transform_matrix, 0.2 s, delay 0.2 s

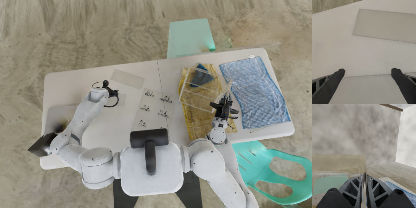R 336 -437 307, 90 -43 4, -43 -90 2, 3. L 516 256 52, 50 -8 -86, -24 -97 -5, 82. Camera -31 -19 1291, 32 -2 -95, -9 -100 -1
right matrix: -0.025 -0.426 0.904 0.336 0.030 -0.905 -0.425 -0.437 0.999 0.017 0.036 0.307; gripper: 0.003
left matrix: 0.830 -0.236 0.505 0.516 -0.230 -0.970 -0.076 0.256 0.508 -0.052 -0.860 0.052; gripper: 0.082

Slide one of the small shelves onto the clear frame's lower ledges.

right matrix: -0.026 -0.425 0.905 0.336 0.031 -0.905 -0.424 -0.437 0.999 0.017 0.037 0.308; gripper: 0.000
left matrix: 0.860 -0.203 0.467 0.521 -0.187 -0.979 -0.081 0.264 0.474 -0.017 -0.880 0.042
